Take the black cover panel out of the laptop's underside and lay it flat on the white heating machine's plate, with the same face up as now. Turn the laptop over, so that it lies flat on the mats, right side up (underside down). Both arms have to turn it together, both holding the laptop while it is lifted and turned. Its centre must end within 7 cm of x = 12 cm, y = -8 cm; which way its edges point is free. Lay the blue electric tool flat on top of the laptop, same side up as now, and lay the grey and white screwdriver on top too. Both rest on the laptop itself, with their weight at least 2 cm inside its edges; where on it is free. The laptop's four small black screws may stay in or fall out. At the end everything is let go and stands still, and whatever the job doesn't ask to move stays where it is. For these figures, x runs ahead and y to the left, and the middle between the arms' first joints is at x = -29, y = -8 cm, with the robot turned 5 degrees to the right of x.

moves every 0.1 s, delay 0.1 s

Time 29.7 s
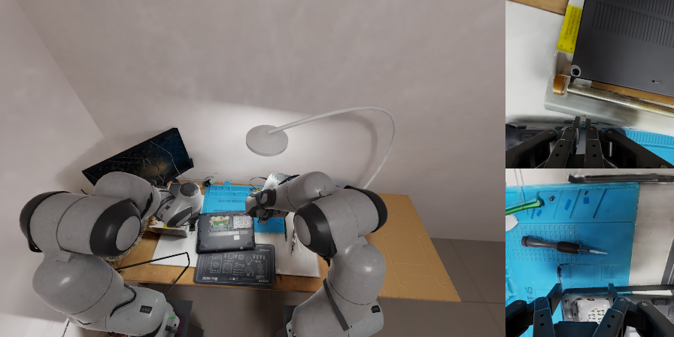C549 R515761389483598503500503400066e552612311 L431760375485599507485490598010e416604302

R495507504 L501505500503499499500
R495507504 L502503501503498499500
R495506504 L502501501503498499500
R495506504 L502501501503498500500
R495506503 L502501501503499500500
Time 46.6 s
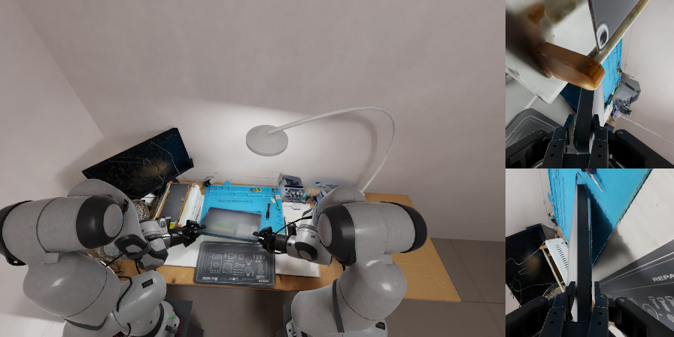C549 R508752357419544538522584450030e564607303 L448752365573549548523417550032e405604301

R484524476504482489514 L501524485503505510512
R484521478503482490513 L502521487502505510511
R485519479502483490523 L502518489501505510521
R487514484502486493517 L504511494503504508513
R494508490503490495508 L503504501506503506510
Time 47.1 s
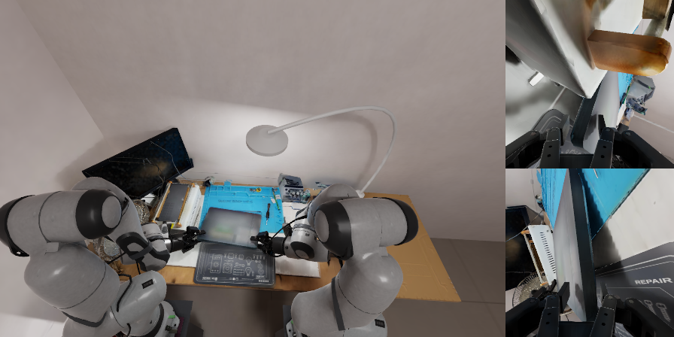C549 R505758353419551528538583459055e563609306 L447759360571554544532419549051e402606306

R500506492503492496500 L501502504507502505500
R502505493504493497500 L500502504507502505500
R504505493504493497500 L498503505507501504500
R506505493505494498500 L497503505507501504500
R508505493505494498500 L495503506508501504500
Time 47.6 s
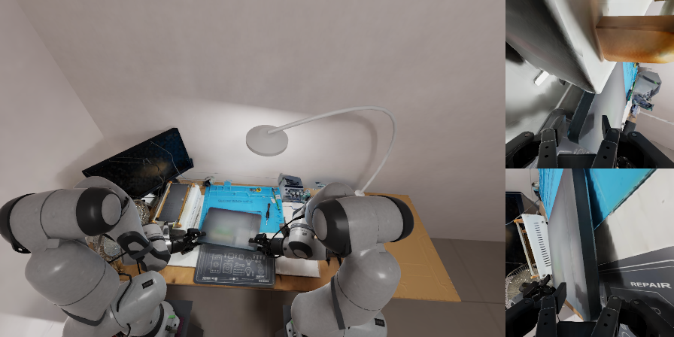C549 R505760351419553525543583466054e562610308 L447761359571555543536419545054e401607308

R510505494505494498500 L494502507508501504500
R511505494505495498500 L493501508508501504500
R513503494505494498500 L492500509508502504500
R514503494505494498500 L490498509509502505500
R517501493505493497500 L488496509509503505500
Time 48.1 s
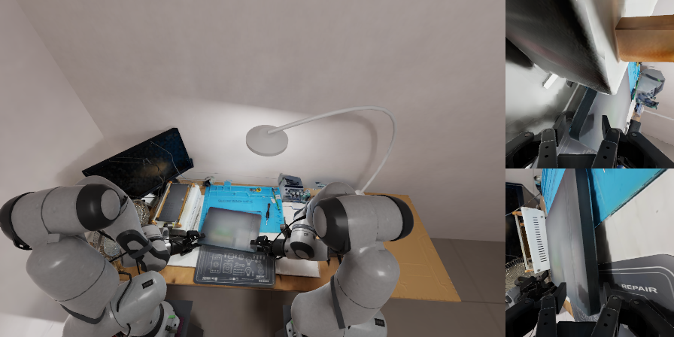C549 R507762350419554524548584475054e563610309 L445763358570556544540418541054e398609310

R519500492505492496500 L486494508509504505500
R520496492504491494500 L486489508508506506500
R521492493504491491500 L487485508507507506500
R520483497502493487500 L490475508505510508500
R517474500501494484500 L493466508503511510500
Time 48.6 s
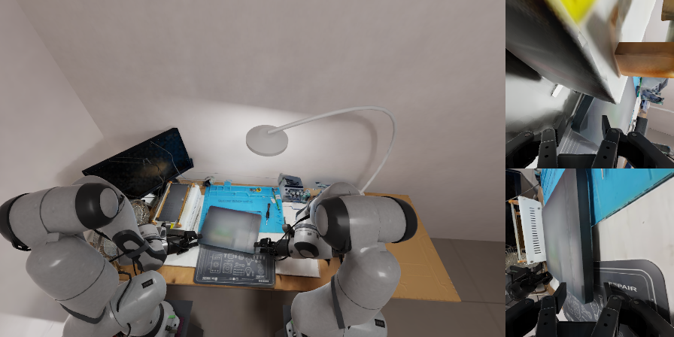C549 R512763349420557520555582483054e564609307 L441764358571558541546419536054e398609309

R519466498497497482500 L496457508501512511500
R520462494495499480500 L499453506499513513500
R531466486493503481500 L501458502498512513500
R541472481492507482500 L501464499499510512500
R540480479493508486500 L501474496500507510500
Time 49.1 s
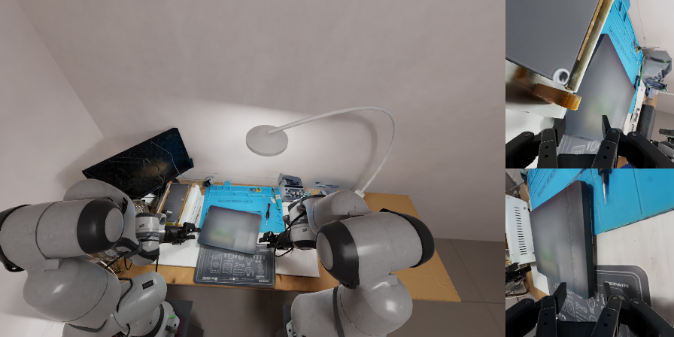C549 R521755351434574514572567480054e560603289 L440752363570566528560425528054e409603295

R543488477493510488500 L500482493500505508500
R546492477492511490500 L500488492500504506500
R551495476491512490500 L500490493499504505500
R542495481493511492500 L500492493500503504500
R543495481494511492506 L501491495500503504500
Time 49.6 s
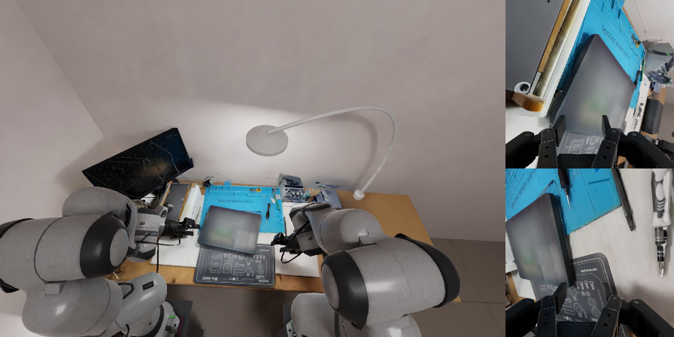C549 R536753345446583513576554465054e558600275 L439748363567570524565429526054e415601287

R544496481493511492506 L502490497500503504500
R549496479492512491505 L503489498500504504500
R540496482494511493500e445508472 L503489499501503504500
R540496480494511493500e417517477 L504488500501504504500
R545498477492512491500e395528483 L504488500501504504500
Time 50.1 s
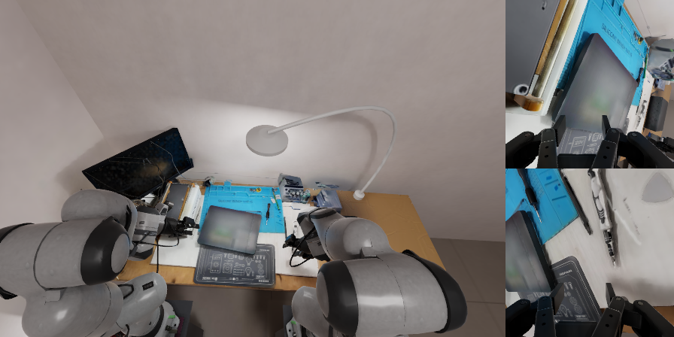C549 R549753342453588512576546454061e551601270 L438746363566572521568431524054e416600284

R555499474491514489500e391535490 L504487501500504504500
R552500475491513489500e405535493 L504488500501503503500
R557501474490514488500 L505488500501503502500
R556501474490514487500 L505488500500504502500
R554500475490514488500 L505487500500504502500
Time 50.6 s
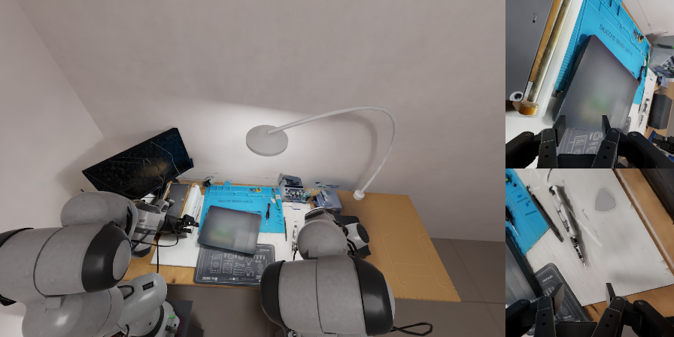C549 R564754336463592510573535441061e530607272 L438744364564575519571434522054e418600282

R541499479491511491500 L506488500500504502500
R541499479491511491506 L506487500501504502500
R543500479490511491506 L507487499500504502500
R549500478489512489506 L507486499500504502500
R541500483491510491500 L507487499500504501500
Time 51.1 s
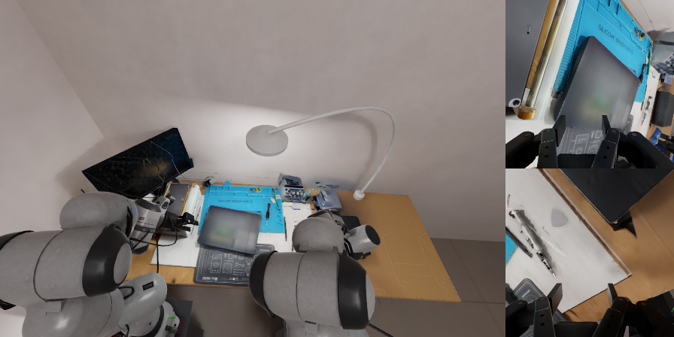C549 R579754330473596505567522429067e526609276 L437742365562577516574436520054e419600280

R542499485492510491500 L507487499500504501500
R541498487492510491500e495505521 L507488498500504501500
R540499488492510491500e497505522 L507488498500504501500
R536499489492509492500 L506489498500503501500
R527498491494507494500 L506490498
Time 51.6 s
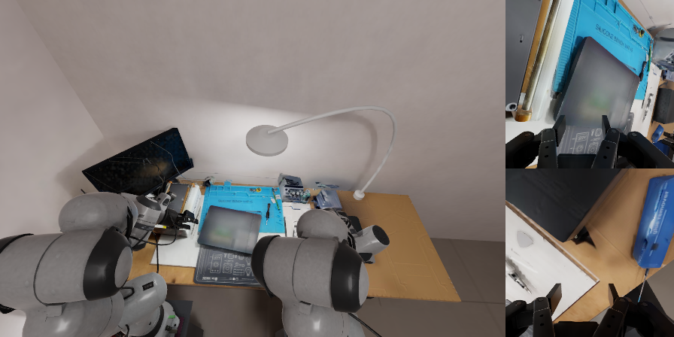C549 R592755325481598499560511421067e526610283 L437739366561578513576438518054e419600279

R523498493494506495500 L507491497
R520498493495505495500 L507491497501503501500
R519498494495505495500 L507491496
R517499494496504496500 L507491497
R515499495496504496500 L507491496
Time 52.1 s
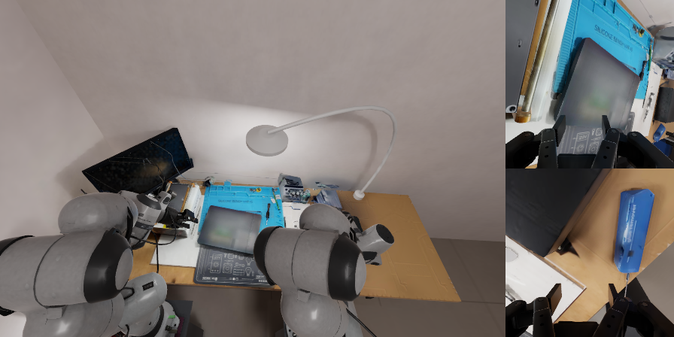C549 R599755323485599496557506418067e527610288 L437738366560579513577438517054e420600278

R514499495496504496500e497504511 L507492496
R514499495496504497500e497505511 L507492496500502500500
R514499495496504497500 L507492496
R512498496497503497500 L507493496
R509497496497503497500 L507493496
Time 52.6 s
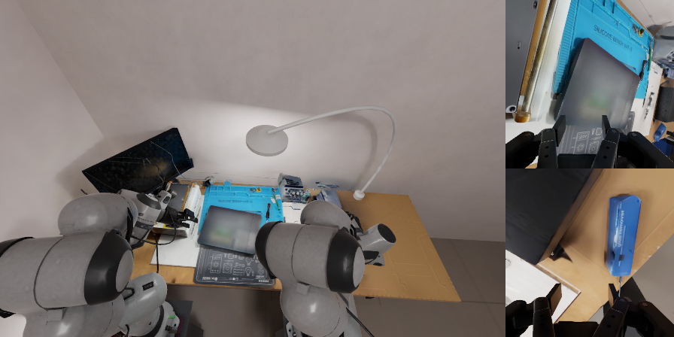C549 R602755322486599495554503416067e528611290 L437738367560579512577439517054e420600277

R507497497497502497500 L507494496
R506497497497501497500 L507494496
R506497496497501497500 L507494496
R506497496497501497500 L507494496
R506497496498502497500 L507494496
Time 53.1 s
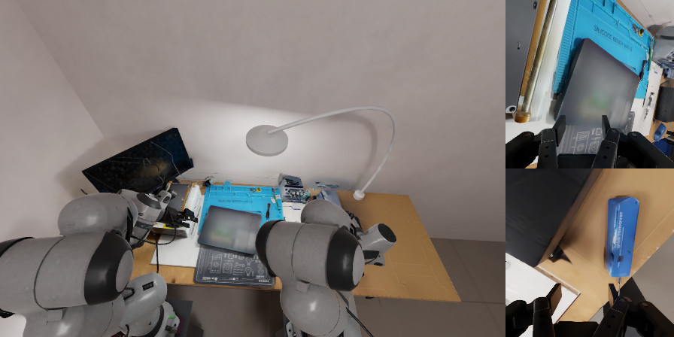C549 R602755322486599495554503416067e528611291 L437738367560579512577439517054e420600277

R507497496498502497500 L506494497
R507497496498502497500 L503496497
R506497496498502498500 L500498498
R506497496498502498500 L498500497
R506497496498502498500 L498501497e507501499
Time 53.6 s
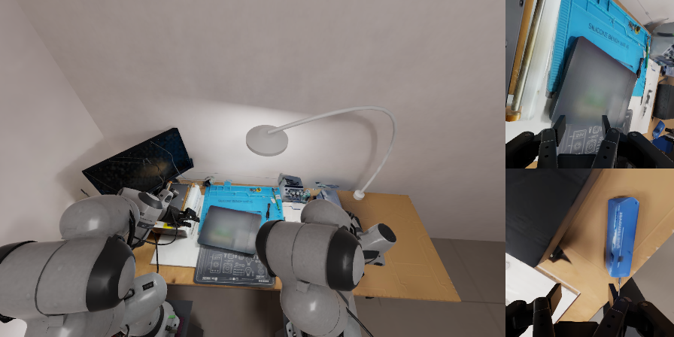C549 R602755322487599495554503416067e528611291 L439736366560579511578439515054e422601275

R506497496498502498500 L498501497
R506497496498501498500 L498501497
R506497496498501498500 L499500498
R505497497
R504498498
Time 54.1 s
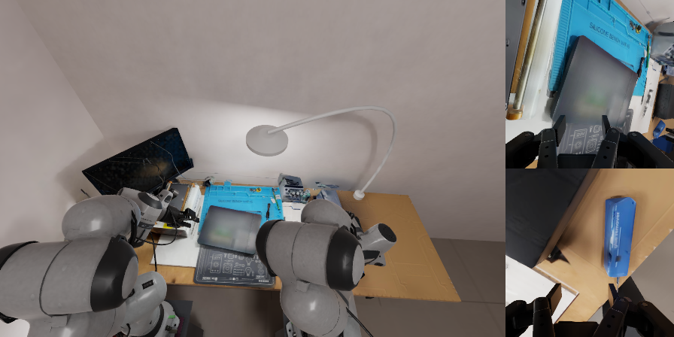C549 R603755322487599494554502416067e528611291 L439736366560579511578439515054e423601275

R504498498
R504498498
R504498498
R504498498
R503498499
R502498499
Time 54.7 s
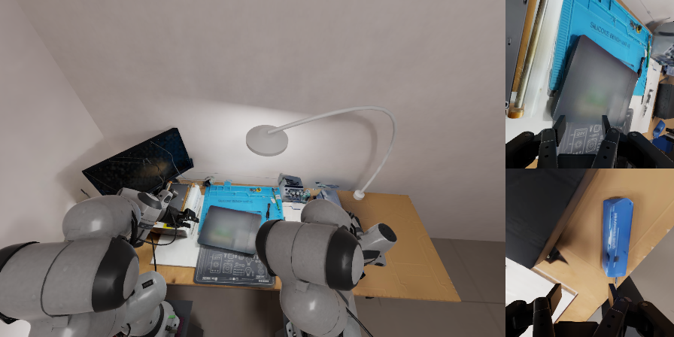C549 R603755321488599493553501415067e528611292 L438736365560579511578439516054e423601275

hold
hold
hold
hold
hold
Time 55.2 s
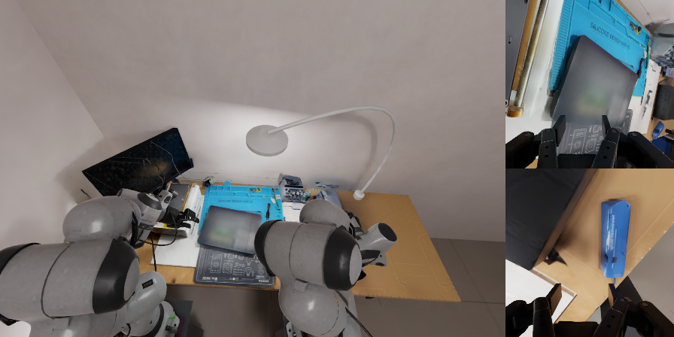C549 R604755321489599493553500415067e528611292 L439736365560579512577439516054e424601275

R507502499
R515504498
R527507497
R534511498501499501500
R535517501502498503500
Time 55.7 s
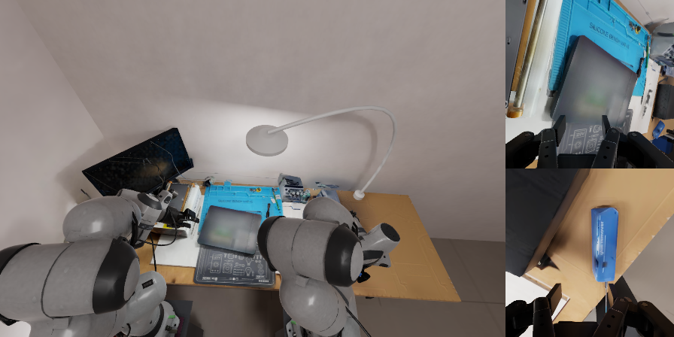C549 R611755318492599490552496415067e533611295 L439736365560579512577439516054e424601275

R533521504503497504500
R525525507504497505500e585483511
R517527511505498505500
R508521514506498504500
R502519515506498503500
